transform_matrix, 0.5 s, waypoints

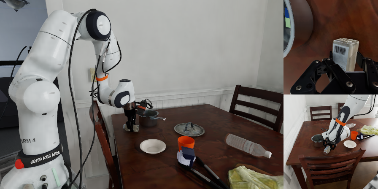R 543 127 28, 22 9 -97, -83 -50 -24, 55. Camera -110 -617 494, 69 69 -23, 70 -71 -3
matrix: 0.507 -0.833 0.223 0.543 -0.861 -0.499 0.093 0.127 0.034 -0.240 -0.970 0.028; gripper: 0.055

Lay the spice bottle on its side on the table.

matrix: 0.504 -0.834 0.224 0.540 -0.863 -0.497 0.093 0.126 0.034 -0.240 -0.970 0.029; gripper: 0.069
